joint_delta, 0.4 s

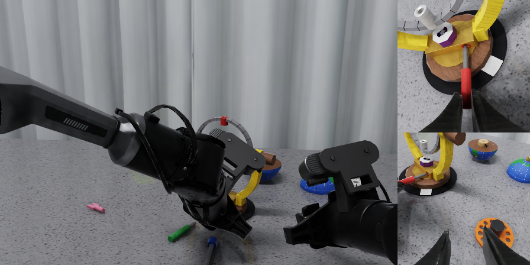R joints 30 65 -19 11 -19 -11, 297 -164 66, 83 36 -42, 43 -90 9, 28. L joints -60 112 -77 61 49 -63, 356 -15 32, 76 2 -65, -36 -82 -44, 8. Camera -311 -83 391, 94 12 -32, 13 -99 0

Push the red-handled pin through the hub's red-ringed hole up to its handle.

R500500500500500500501 L506509483494498512492
